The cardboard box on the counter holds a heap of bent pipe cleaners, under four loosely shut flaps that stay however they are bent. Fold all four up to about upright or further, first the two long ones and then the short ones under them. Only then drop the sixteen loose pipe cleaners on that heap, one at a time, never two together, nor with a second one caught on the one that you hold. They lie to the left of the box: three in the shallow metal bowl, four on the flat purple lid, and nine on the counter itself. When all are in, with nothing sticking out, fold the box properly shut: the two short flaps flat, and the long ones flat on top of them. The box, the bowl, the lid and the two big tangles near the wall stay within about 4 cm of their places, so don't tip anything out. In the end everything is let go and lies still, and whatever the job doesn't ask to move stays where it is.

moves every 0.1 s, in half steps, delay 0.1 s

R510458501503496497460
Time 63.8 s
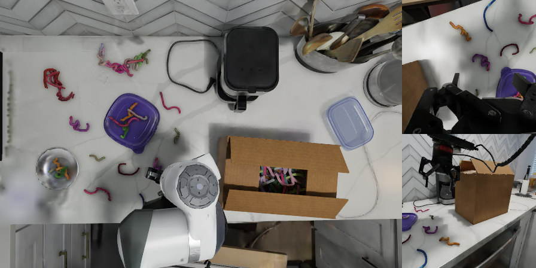C588 R482699224480597489407485534087e514612114

R520416503504492493460
R534376503507486490460
R545352502508484489460
R559350502508484489460
R572356504508482489460
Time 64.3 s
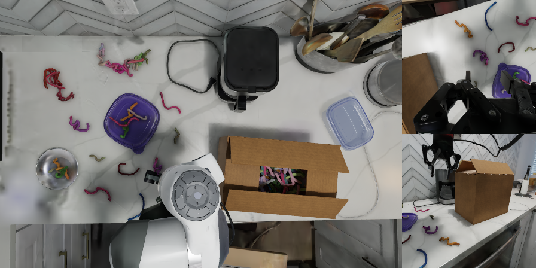C588 R486684225485598491405488529049e514612112

R586370506506482489460
R596380511506482489467
R608394513506482489477
R615404515506482489487
R610422516504484490500
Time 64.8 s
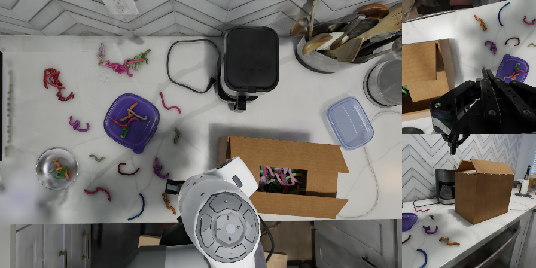C588 R502661226492600496402493519002e515612111

R603438518503484491500
R595448518501486490500
R593454516500486492500
R592456515500488492500
R588458513501488493500
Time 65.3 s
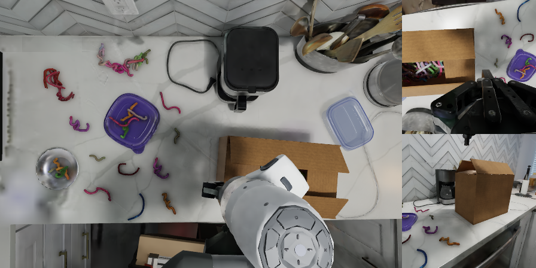C588 R520651228497600500401497512000e517612113

R567466512500490494500
R557470508499492496500
R550472507497494497500
R548474508
R545476508
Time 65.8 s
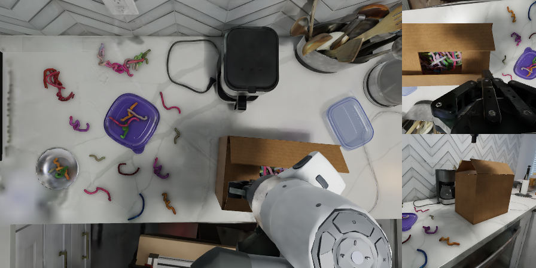C588 R531646229499600501400499509000e518612116

R541478507
R534482505
R530482504
R528482503
R530482501
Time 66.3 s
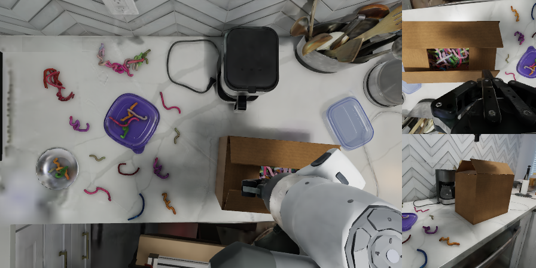C588 R536644230499600501400499509000e519613119

R530484501
R524486501
R518490501
R513490501
R511492500
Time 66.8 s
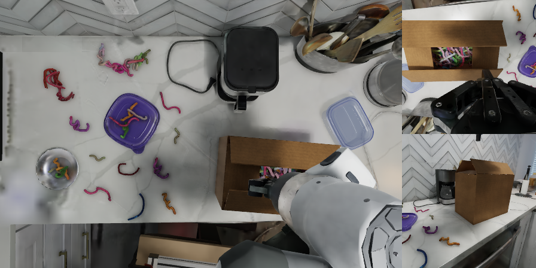C588 R538643231499600501400499509000e519613120

R511492500
R513492498
R511492500
R508494500
R504498501
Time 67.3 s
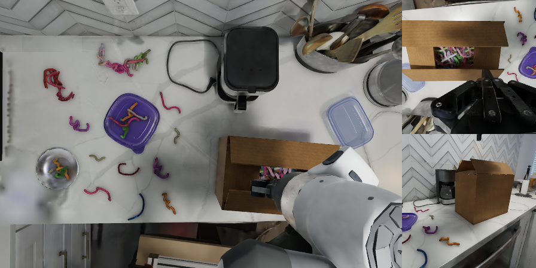C588 R539642230500600500400500507000e520613121

hold
hold
hold
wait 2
R516524496
R531550491501502499500
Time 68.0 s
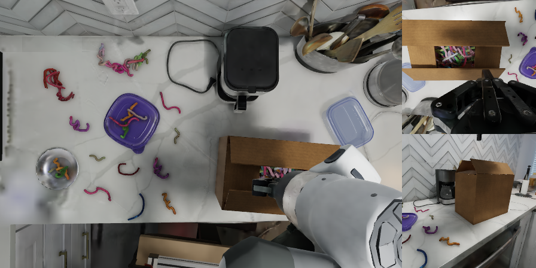C588 R540642231500600500400500507000e520613122

R534556491
R538574490
R538582487
R530572484
R520580483
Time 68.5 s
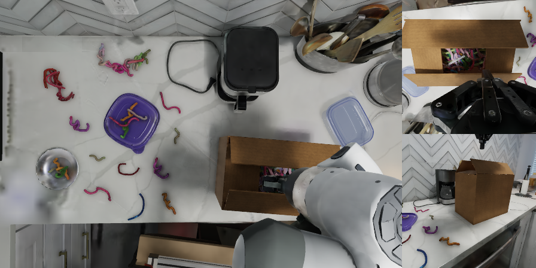C588 R547652231500600498400501508000e520613121

R511588486506500500500
R504578487506500500500
R500586486
R498592487506500500500
R496580487507500499500
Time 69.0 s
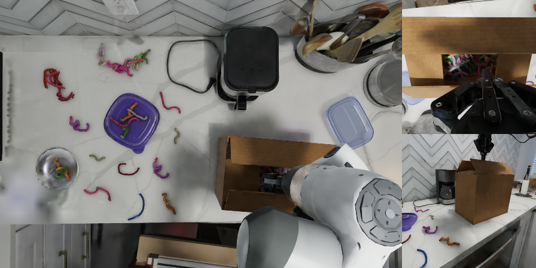C588 R550664230500600497400500508000e520613118

R498534459507500499500
R498486431507500499500
R496456412508500500500
R494448398507502501500
R491462410
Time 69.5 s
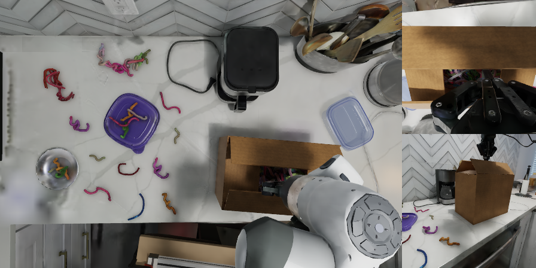C588 R551669225500600498400501508000e519612112

R489484405
R488502401
R488512412
R488516427
R488516441
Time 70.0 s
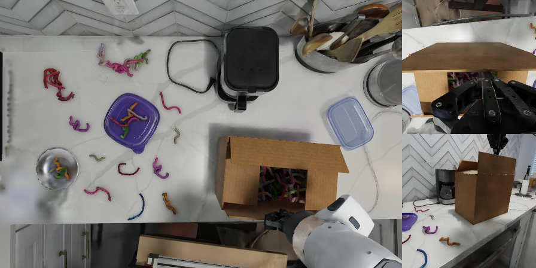C588 R550662209500600499400500509000e517613098

R504532482
R517546520
R530558549
R527552549
R529552562
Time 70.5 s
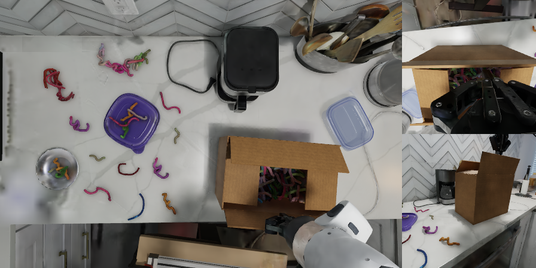C588 R551665207500600499400500509000e516614095

R529546570
R535544582
R526532565
R520514573
R513498586
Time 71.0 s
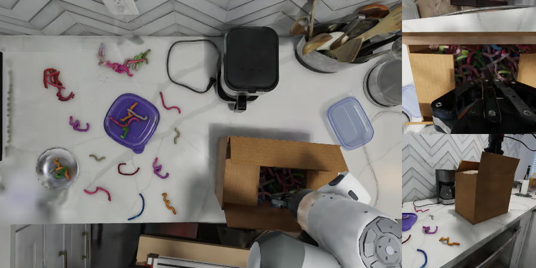C588 R557674219500600498400501508000e519612107

R511486600
R507460616
R501436624
R497444612
R494462595
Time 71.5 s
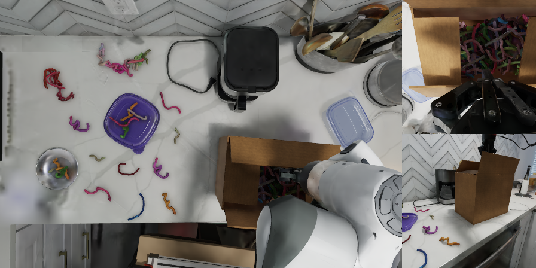C588 R561668235502600500400502508000e522613122

R494482578
R491492564
R489494551
R488494541
R485494535
